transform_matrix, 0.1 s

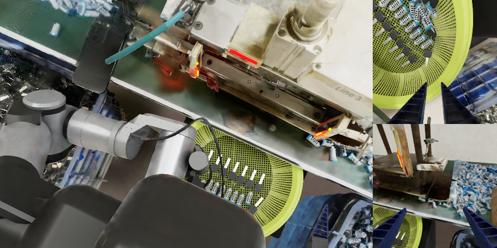R 244 -323 158, 93 24 -27, 26 -97 1, 103. L 191 32 -18, -4 -10 -99, -85 53 -2, 27. Camera 139 -4 1051, 14 7 -99, 42 -91 0
right matrix: 0.254 0.256 0.933 0.244 0.076 -0.967 0.244 -0.323 0.964 0.009 -0.265 0.158; gripper: 0.103
left matrix: -0.529 -0.848 -0.038 0.191 -0.842 0.530 -0.104 0.032 0.108 -0.023 -0.994 -0.018; gripper: 0.027

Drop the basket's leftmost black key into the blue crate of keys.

left matrix: -0.652 -0.758 -0.016 0.190 -0.757 0.653 -0.032 0.004 0.035 -0.009 -0.999 -0.051; gripper: 0.025
